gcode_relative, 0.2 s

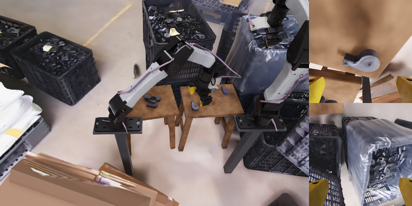R 322 -362 775, 36 -15 -92, 93 5 35, 88. L 209 -76 467, -6 14 -99, -91 -42 0, 88. Camera -521 161 1332, 63 -1 -78, -2 -100 0

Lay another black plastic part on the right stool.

T1 G91 G1 X0.0 Y0.0 Z0.0 A0.0 B0.0 C0.0 S88.7
T2 G91 G1 X1.4 Y18.5 Z21.8 A-0.9 B-2.0 C3.3 S88.7
